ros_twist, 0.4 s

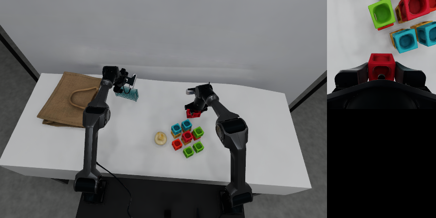R 438 -156 135, 5 1 -100, -23 97 0, 44. L 596 277 129, 38 -8 -92, 90 -21 38, 77. Camera -121 2 1101, 50 2 -86, 7 -100 2

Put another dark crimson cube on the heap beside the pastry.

right_twist: {linear: {x: -0.127, y: -0.029, z: 0.051}, angular: {x: -0.01, y: 0.01, z: 0.21}}
right_gripper: {position: 0.028}
left_twist: {linear: {x: 0.000, y: 0.000, z: 0.000}, angular: {x: 0.00, y: 0.00, z: 0.00}}
left_gripper: {position: 0.078}
